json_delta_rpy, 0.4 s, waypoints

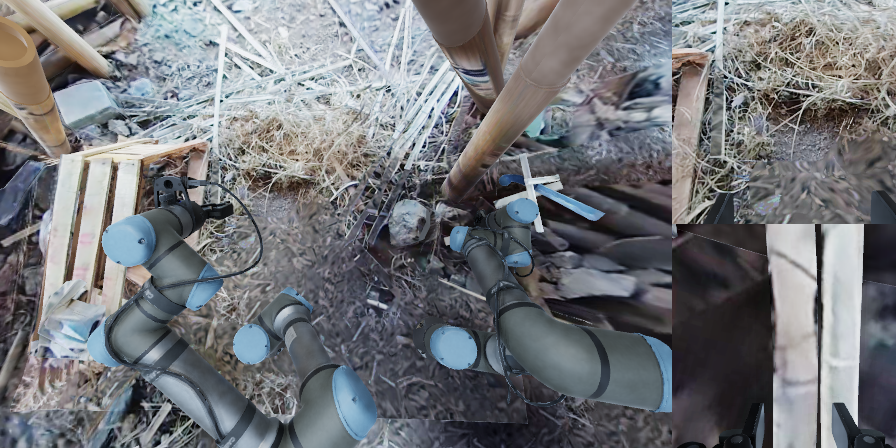R 390 -502 38, 0 -4 -100, -97 -26 1, 48. L 377 369 442, 51 2 -86, 1 -100 -1, 87. Camera 144 13 1141, 25 4 -97, 1 -100 -4

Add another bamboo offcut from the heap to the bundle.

{"right": {"position": {"x": 8.1, "y": -14.6, "z": 106.3}, "rotation": {"roll": -1.0, "pitch": -1.0, "yaw": 6.3}, "grip": 0.55}}
